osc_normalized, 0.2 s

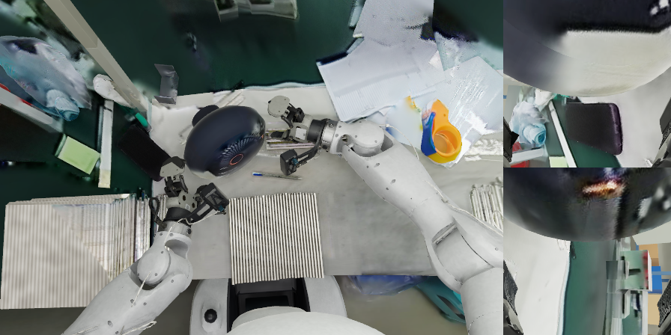R 509 -14 103, 39 89 -23, 38 7 92, 120. L 385 189 114, 91 -18 -37, -41 -40 -82, 120. Camera 248 44 904, 17 -1 -99, -7 -100 0

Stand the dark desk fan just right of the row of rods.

[0.008, 0.004, -0.003, -0.015, -0.035, 0.034, -1.00, -0.004, -0.014, -0.018, 0.045, -0.058, 0.002, -1.00]
